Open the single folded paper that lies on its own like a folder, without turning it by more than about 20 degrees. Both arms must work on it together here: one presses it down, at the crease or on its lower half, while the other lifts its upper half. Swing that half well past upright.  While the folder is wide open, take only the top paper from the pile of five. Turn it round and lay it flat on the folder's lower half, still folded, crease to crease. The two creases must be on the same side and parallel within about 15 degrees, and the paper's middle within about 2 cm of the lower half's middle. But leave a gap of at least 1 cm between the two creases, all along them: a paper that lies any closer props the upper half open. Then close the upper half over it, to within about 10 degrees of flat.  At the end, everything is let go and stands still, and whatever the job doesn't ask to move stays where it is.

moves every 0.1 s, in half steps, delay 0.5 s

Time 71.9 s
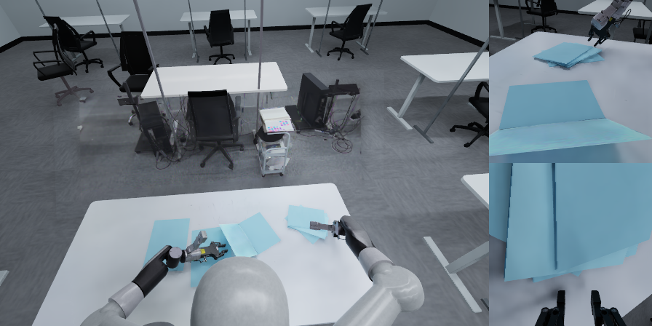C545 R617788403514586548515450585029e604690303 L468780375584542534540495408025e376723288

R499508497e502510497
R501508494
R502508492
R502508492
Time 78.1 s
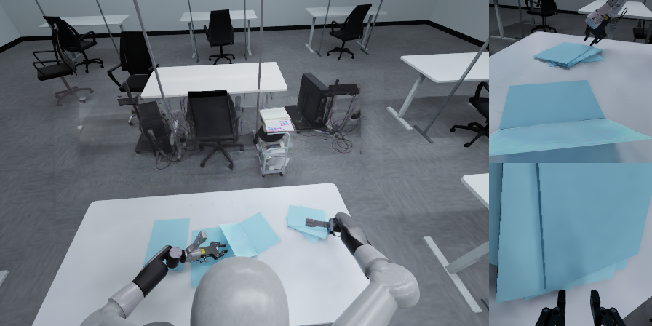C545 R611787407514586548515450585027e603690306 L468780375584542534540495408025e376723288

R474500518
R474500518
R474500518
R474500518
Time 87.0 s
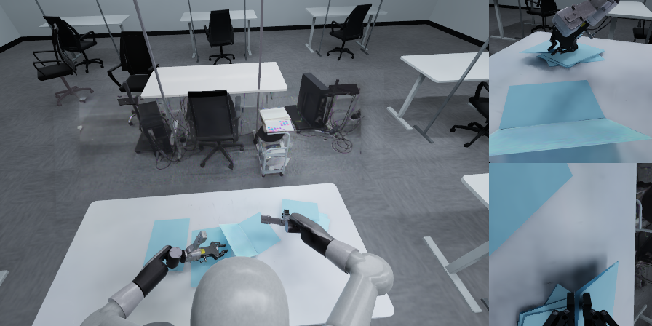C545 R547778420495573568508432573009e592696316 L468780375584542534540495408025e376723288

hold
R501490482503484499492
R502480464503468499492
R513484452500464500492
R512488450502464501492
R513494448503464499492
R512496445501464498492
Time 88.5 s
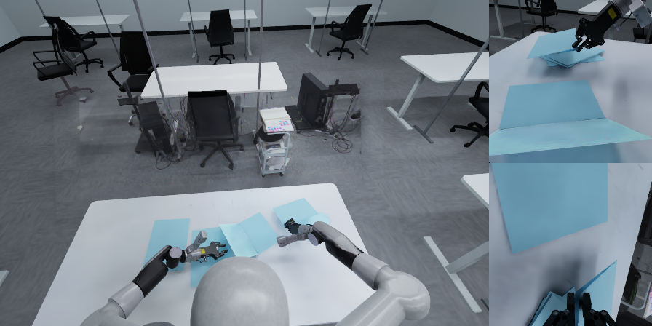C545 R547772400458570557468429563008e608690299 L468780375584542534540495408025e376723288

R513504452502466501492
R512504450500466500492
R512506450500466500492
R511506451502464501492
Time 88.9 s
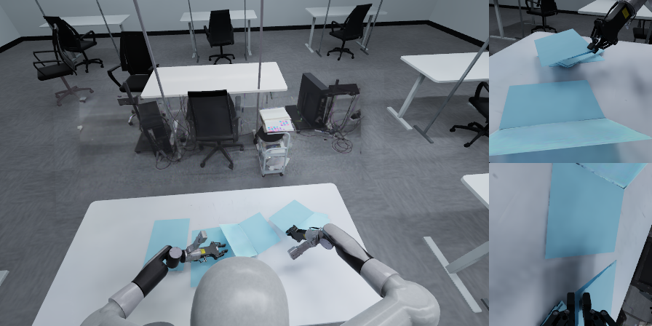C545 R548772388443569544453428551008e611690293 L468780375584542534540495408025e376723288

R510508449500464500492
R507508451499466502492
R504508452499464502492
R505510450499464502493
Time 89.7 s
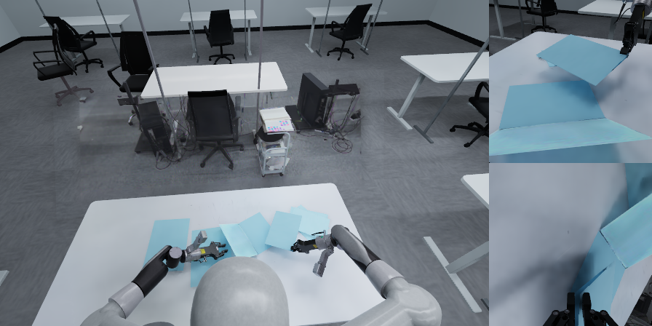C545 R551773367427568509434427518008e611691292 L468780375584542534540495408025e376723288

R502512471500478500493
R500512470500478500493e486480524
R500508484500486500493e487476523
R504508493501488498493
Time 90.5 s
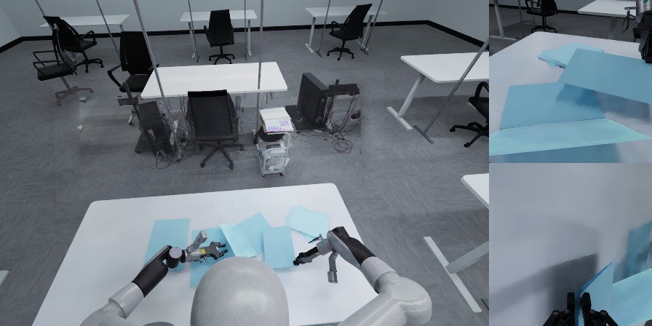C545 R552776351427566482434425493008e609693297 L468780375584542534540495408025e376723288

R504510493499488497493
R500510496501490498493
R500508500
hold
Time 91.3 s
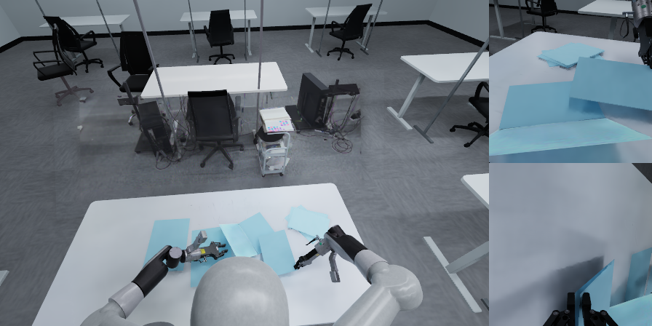C545 R553780348431566471436425483008e604690304 L468780375584542534540495408025e376723288

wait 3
R503516499497500501507
R506528501495502502500
R507532499493502501500
R505524498
R501520498
R500512500
R500508500
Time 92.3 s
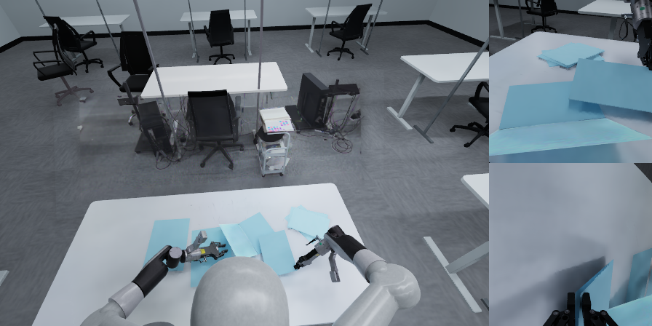C545 R553782348431565470436425483008e603691305 L468780375584542534540495408025e376723288

R500510500
R501512498
R501514498
R502514501
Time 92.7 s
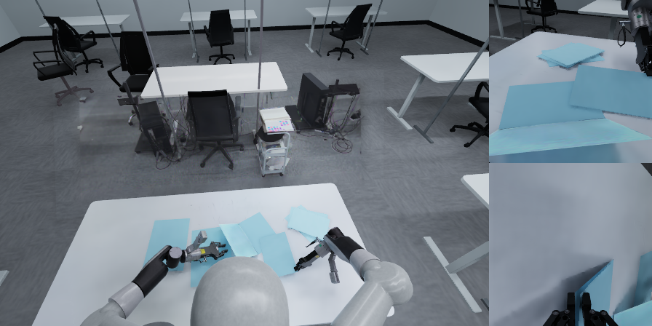C545 R554786348430565469436424486008e601694308 L468780375584542534540495408025e376723288

R502514501
R500508500
R501504498
hold
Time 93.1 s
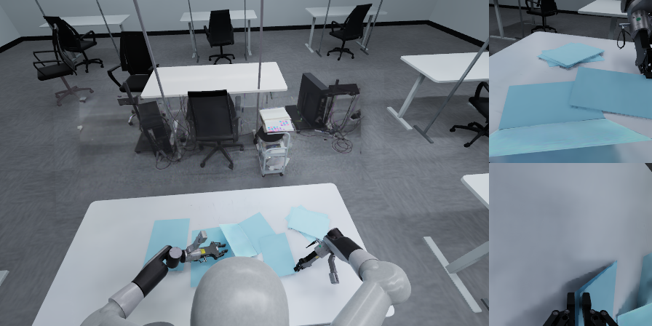C545 R554788348430565469436424486008e600695308 L468780375584542534540495408025e376723288

hold
R498494499500500500514
R496488500500500500512
R502488501500500500508
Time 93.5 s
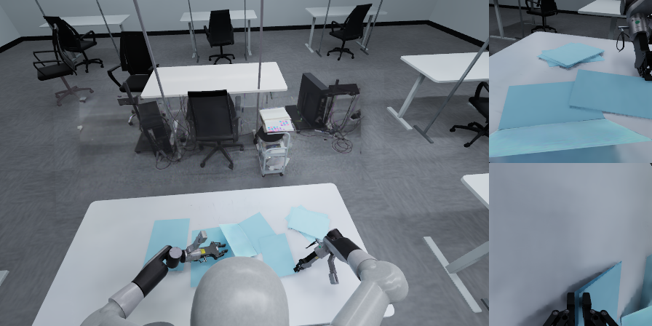C545 R554790348430564469436424486008e599696309 L468780375584542534540495408025e376723288

R510492503
R520490505
R526486507
R514478503507504483500
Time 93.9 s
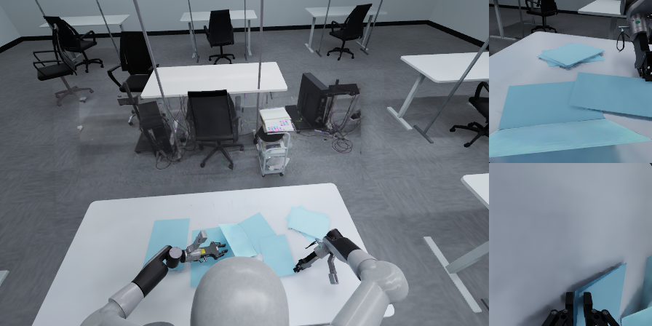C545 R554790348430565469436424485015e599696309 L468780375584542534540495408025e376723288

R500472500513506468500
R481460494515506469500
R472464489516504468500
R470472483514504467500
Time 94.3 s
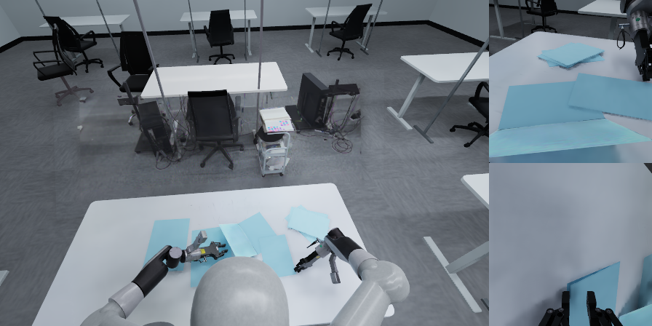C545 R556788348430564468436424485019e600694308 L468780375584542534540495408025e376723288

R467476481516504463500e509452480
R466482479516502459500e499446493
R469484478517502457500e494450503
R478486483510500474500
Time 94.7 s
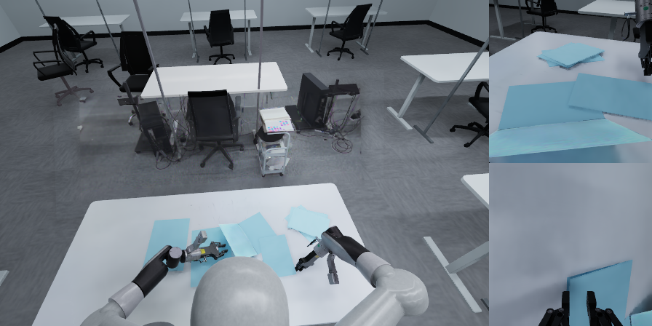C545 R556785348445580476421441483019e607688301 L468780375584542534540495408025e376723288

R478488486506498481500
R483496490508502477500
R477494487509498480500e489498515
R484496491504498489500e499512506
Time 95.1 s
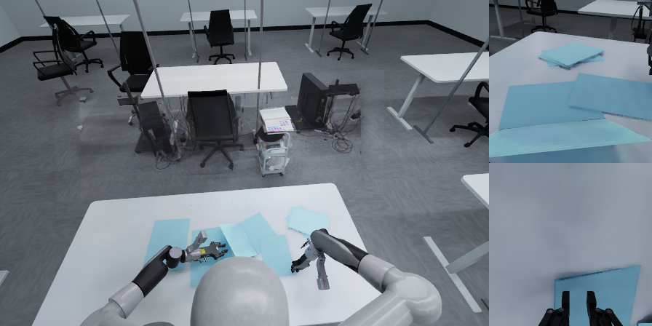C545 R551782345466593487408465482019e609682297 L468780375584542534540495408025e376723288

R484500491502500492500
R489504491504500489500
R484502491505498487500
R486502492506500485500
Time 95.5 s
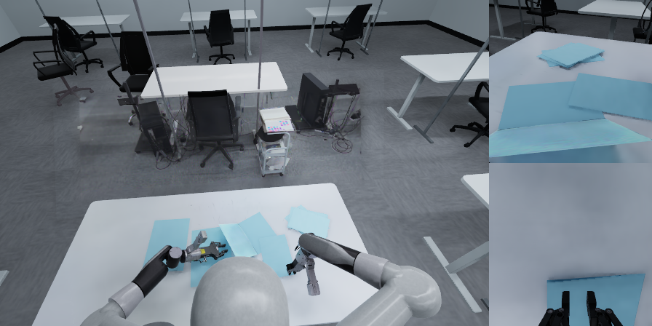C545 R547781343483598493403482481019e606677299 L468780375584542534540495408025e376723288

R486502492506500485500e487508520
R491500492502498492500e494514510
R491502492
R497500496
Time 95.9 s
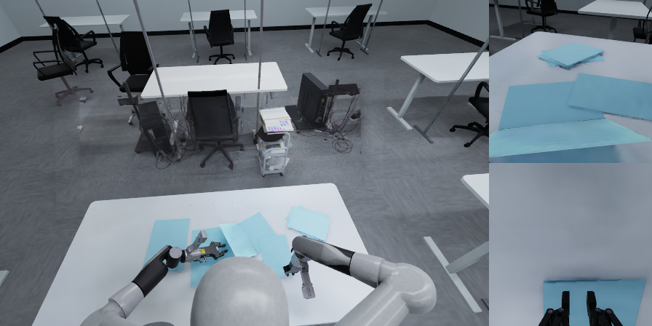C545 R545781342491599496402490481019e605677301 L468780375584542534540495408025e376723288

hold
hold
hold
R503518495501504498540
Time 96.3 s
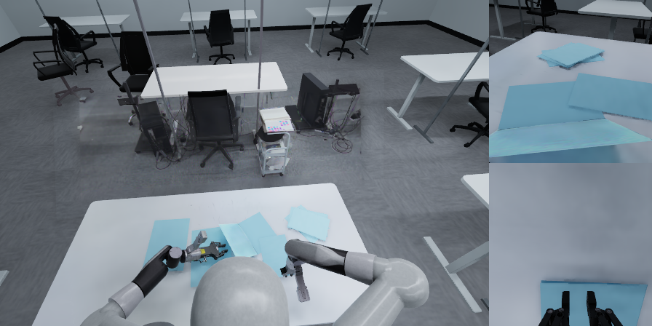C545 R543781341500600500402500482019e603678305 L468780375584542534540495408025e376723288

R506532494501508498540
R506532490500506500529
R503528495500502500511
R502526497
R501524498e501522503
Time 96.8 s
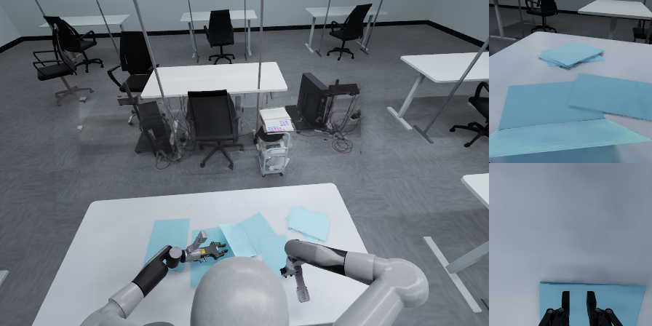C545 R543782341500600500402500482024e603679305 L468780375584542534540495408025e376723288

R500518500e502522501
R501510498
R503510502
R503512504
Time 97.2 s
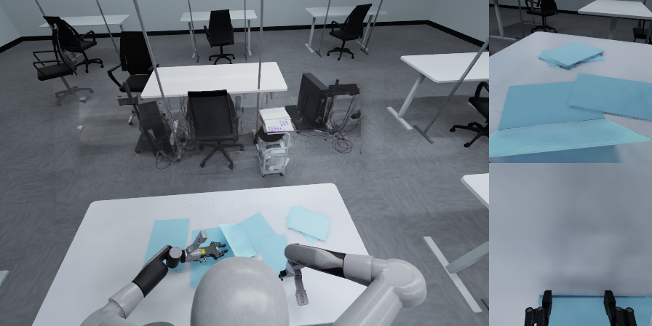C545 R544788339500600501401500485059e603681305 L468780375584542534540495408025e376723288

R501510503
R499508502
R501508503
R502508501
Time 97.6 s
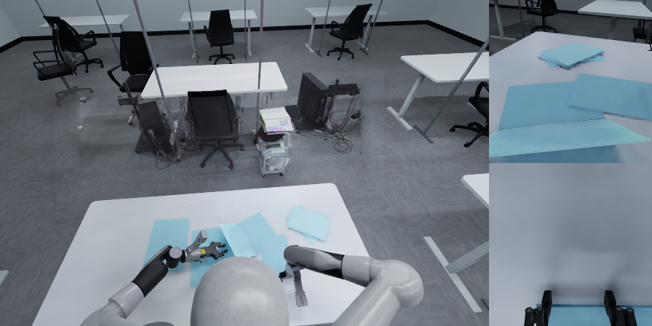C545 R544791339500600500401500484059e602684306 L468780375584542534540495408025e376723288

R502508501
R502506501
R501504503
hold
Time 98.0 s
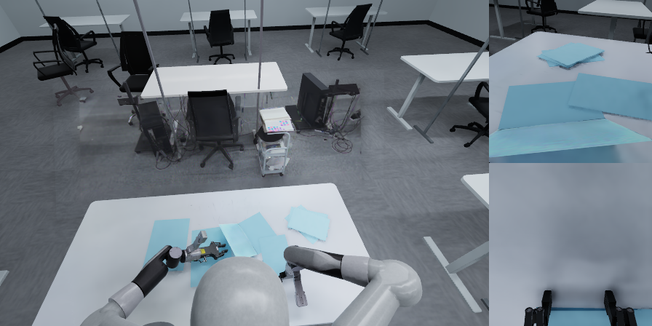C545 R544792339500600500401500485059e602685306 L468780375584542534540495408025e376723288

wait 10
R502500501
R502496501
R501498507
R499498513
R499500518500498500500
R499500518500496500500
R501500523500494500500
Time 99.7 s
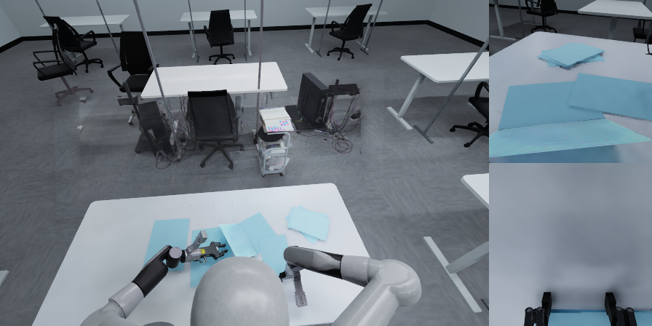C545 R544793339500600500401500485059e602685306 L468780375584542534540495408025e376723288

R500500528500492500500
R501500535500490500500
R500500537500488500500
R499500538502488501500
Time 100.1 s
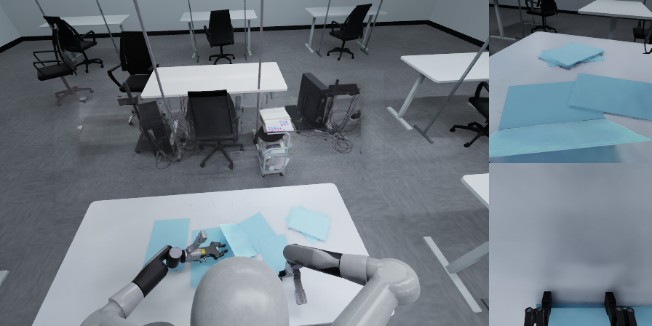C545 R544793341500600500401500484059e601685307 L468780375584542534540495408025e376723288

R498500540502488501500
R497500542500488500500
R495500545500488500500
R493500544501488498500
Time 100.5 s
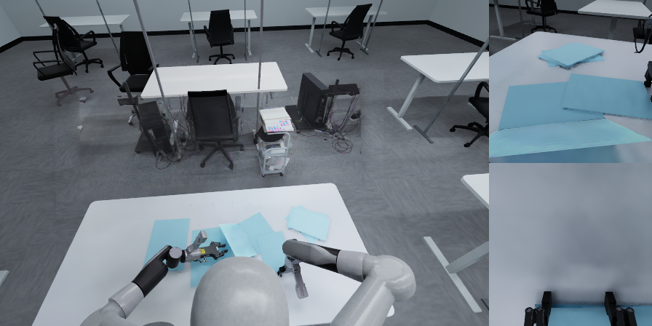C545 R544793346500600499402500478059e599685309 L468780375584542534540495408025e376723288

R494500543501488498500
R490500543500488500500e476512519
R491502541500490500500
R493502526
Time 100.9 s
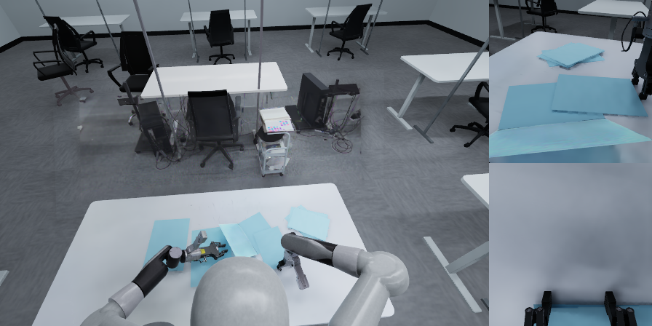C545 R544792355500600500405500468059e596685313 L468780375584542534540495408025e376723288

R494502519500496500500
R494500522500494500500
R494500524e475488516
R496500516500498500500e479482513
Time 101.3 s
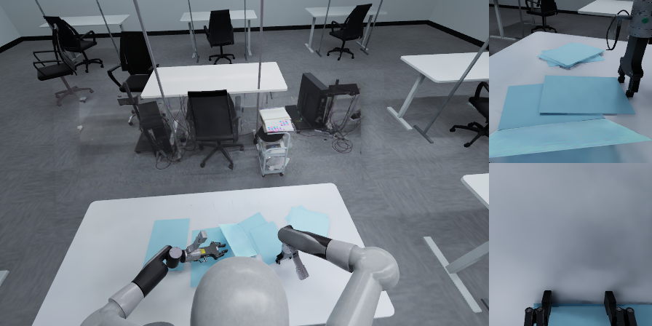C545 R543792363500600500408501460059e591687317 L468780375584542534540495408025e376723288

R498498515501496498500
R498498515
R497500514
R496500516500498500500e481486510
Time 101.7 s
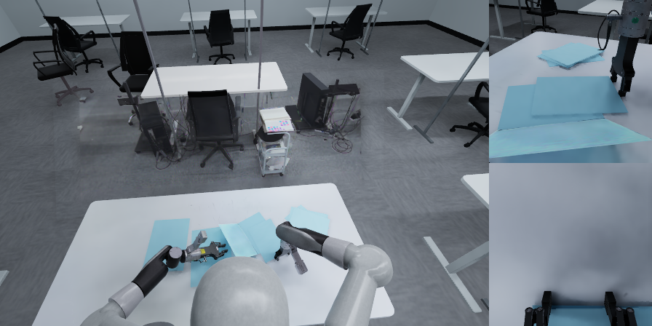C545 R541793368500600500410500457059e588687319 L468780375584542534540495408025e376723288

R497500514500496500500e478482511
R501498514
R501498507
hold
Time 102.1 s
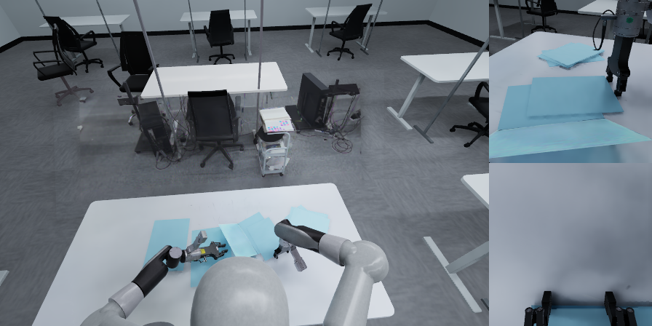C545 R541792370501600500411500455059e585685321 L468780375584542534540495408025e376723288

hold
hold
hold
R498500508
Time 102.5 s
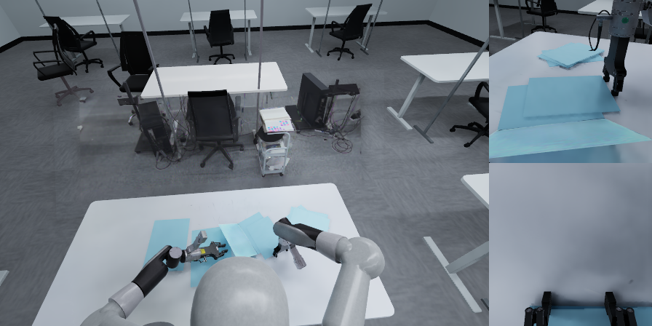C545 R540793372501600499412500453059e582684323 L468780375584542534540495408025e376723288

R495500513
R489500519500496500500
R485500523
R483502522499496502500
R485502519e470494513
R489502515e471490511
R495498518501498498500
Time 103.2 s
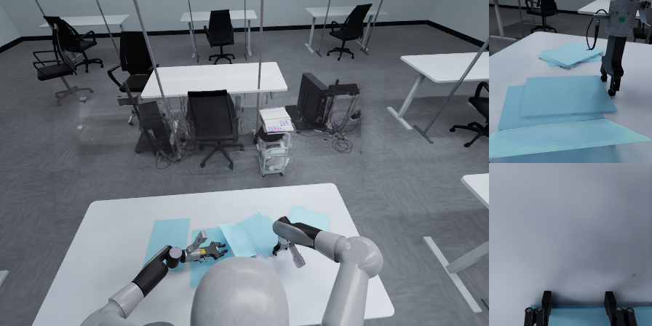C545 R539792374501600500412501453059e580684323 L468780375584542534540495408025e376723288

R494498515
R494500510500498500500
R494502506
R494502506
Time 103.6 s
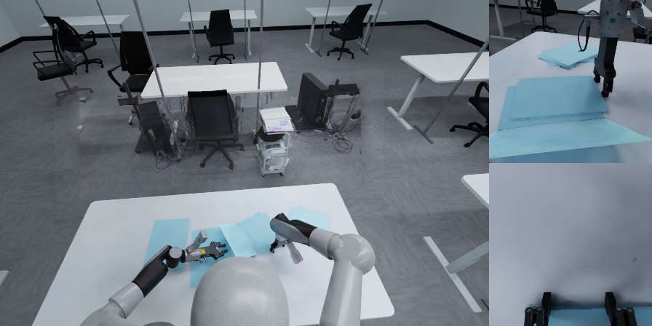C545 R536793378500600499413499451059e576685326 L468780375584542534540495408025e376723288

R493500508498498499500
R495500504
hold
hold
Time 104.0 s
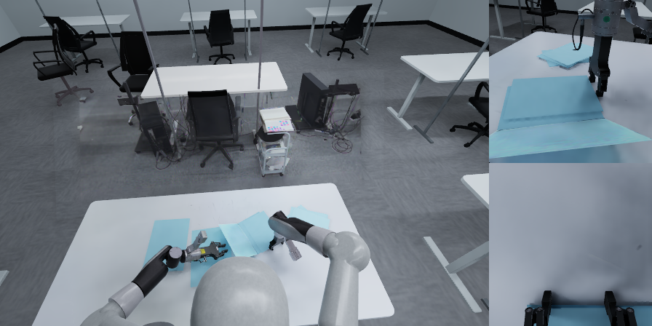C545 R535792381500600500413500450059e573684327 L468780375584542534540495408025e376723288

hold
R503498495
R505494491
R504482493
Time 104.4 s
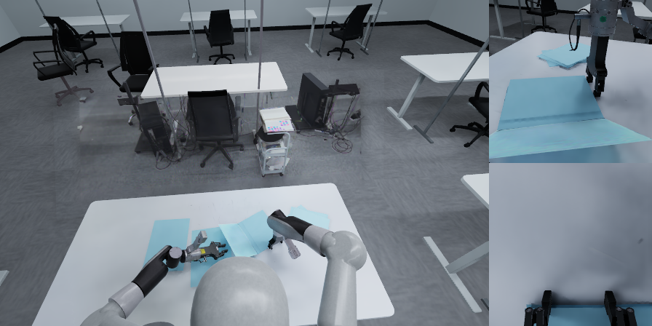C545 R534792383500600500414500449059e571685328 L468780375584542534540495408025e376723288

R503472499
R495466529509502512500
R488464555515502522500
R494474543511504518500e513488493
R493484549514504517500
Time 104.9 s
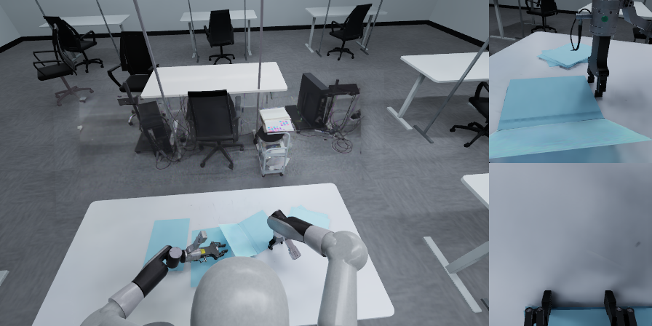C545 R534792382500600499414500449059e572684327 L468780375584542534540495408025e376723288

R490490563516502520500
R494494552511504518500
R494500552511504518500
R488500562513504521500
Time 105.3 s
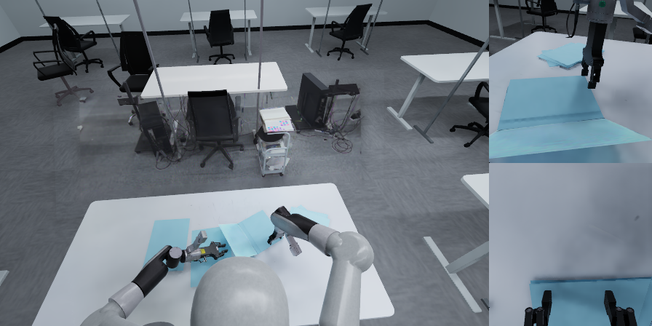C545 R533786387491599505414495450059e574682326 L468780375584542534540495408025e376723288

R490502551511504518500
R491510541510502515500
R491512536510500515500
R494514531508502511500
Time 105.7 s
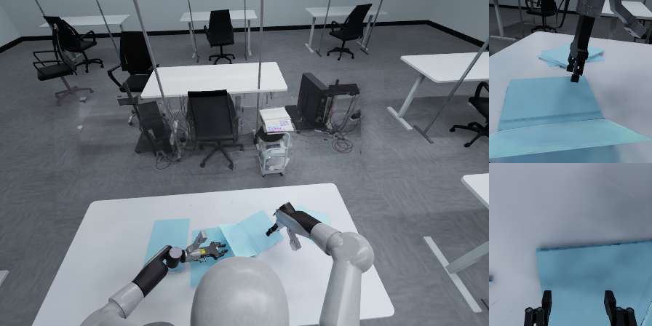C545 R530783398478597514414488450059e575683326 L468780375584542534540495408025e376723288

R494512527507502508500
R493508521505500507500
R497506514503500506500
R497508505
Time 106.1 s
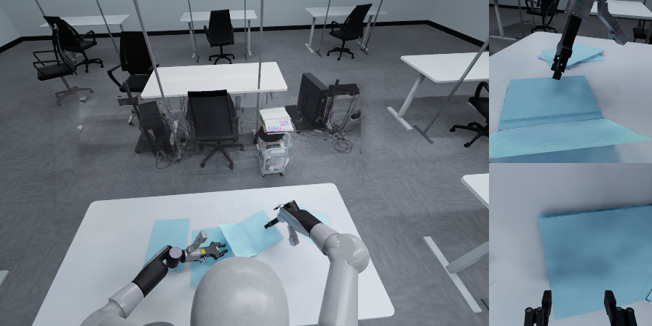C545 R528784409466591523415481450059e573688327 L468780375584542534540495408025e376723288

R497514501
R497514498
R497514498
R498510499
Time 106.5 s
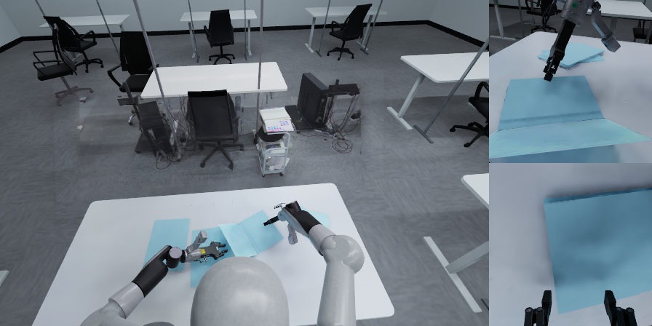C545 R527785414461588527416478450059e571692327 L468780375584542534540495408025e376723288

R497508498
R498504499
hold
hold
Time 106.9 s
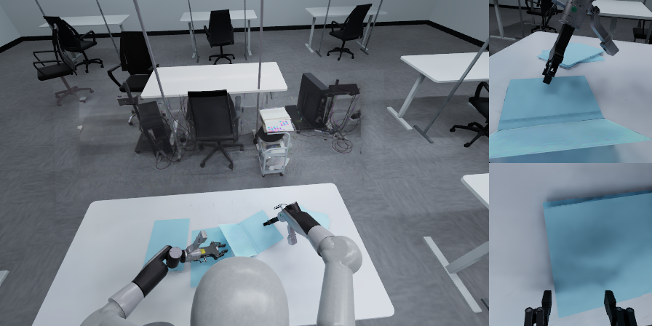C545 R526788414460588527416478450059e570694328 L468780375584542534540495408025e376723288

hold
R494502499
R491504495
R490504494
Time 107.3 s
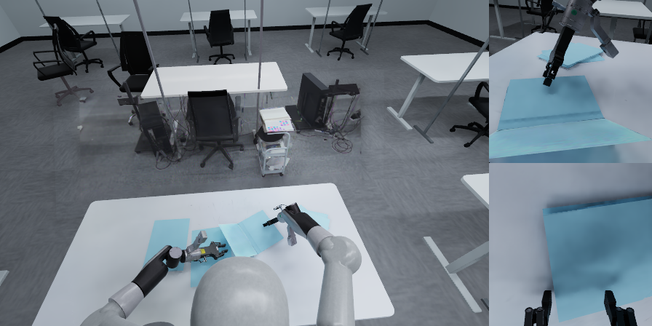C545 R526789414460588527416478450059e570695328 L468780375584542534540495408025e376723288

R491502495
R493500496
R491500495
R497498498
hold
R504498500
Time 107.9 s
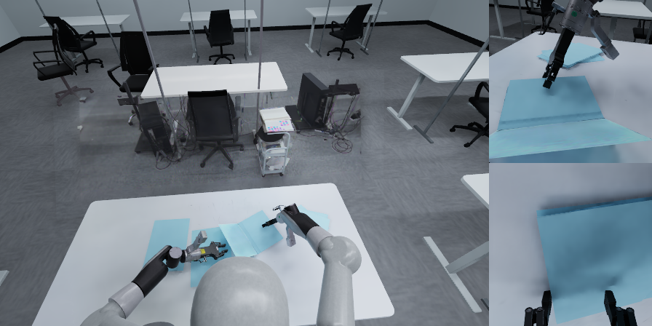C545 R525790413460588527416478450059e570695328 L468780375584542534540495408025e376723288

R504498500
hold
hold
hold
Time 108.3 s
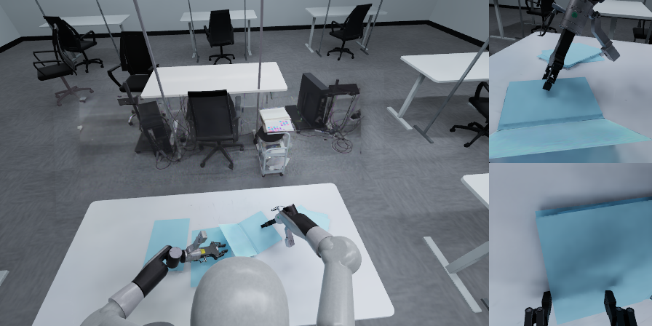C545 R523790412460588527416478450059e570695328 L468780375584542534540495408025e376723288

hold
R503498502
R508496502
R508486502
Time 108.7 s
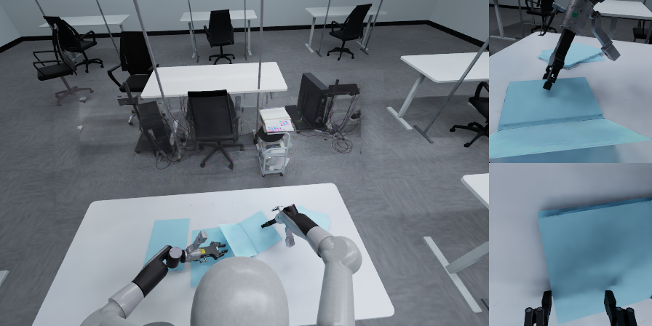C545 R524789412460588527416477450059e571694327 L468780375584542534540495408025e376723288

R508476502
R485478487
R469484478
R471492479
R479498484
R482504483
R479504484
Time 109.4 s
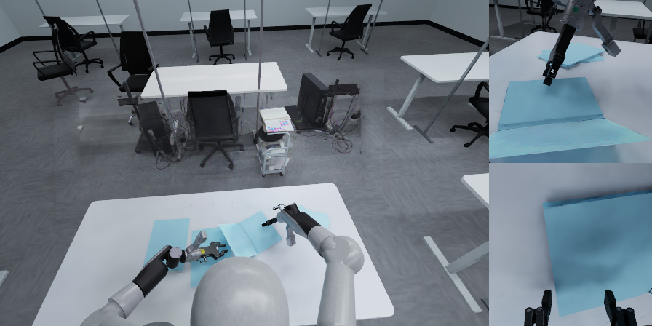C545 R524787412460588528416478450059e572692327 L468780375584542534540495408025e376723288

R483504486
R485502489
R491502492
R497506498
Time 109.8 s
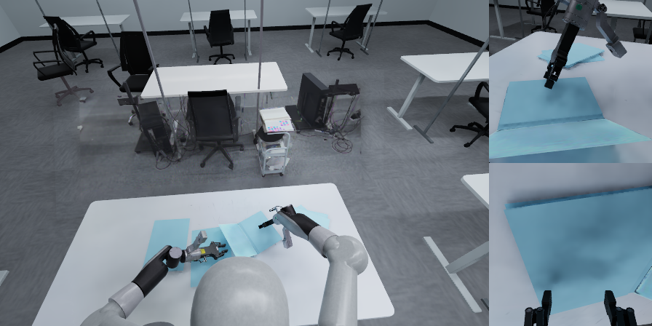C545 R519785408460588527416478450059e574690327 L468780375584542534540495408025e376723288

R498512499
R498512499
R498510499
R498510499
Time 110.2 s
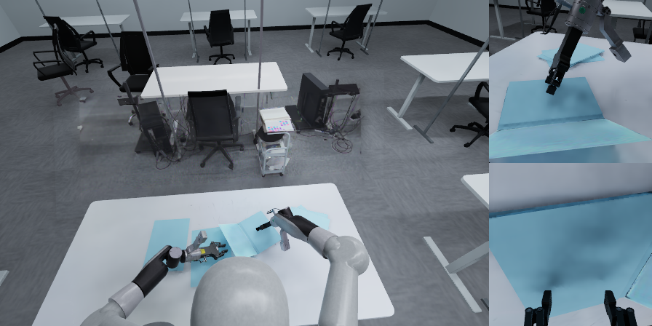C545 R516786406460588527416478450059e574690326 L468780375584542534540495408025e376723288

R498508499
R498506499
R498504499
R499504497
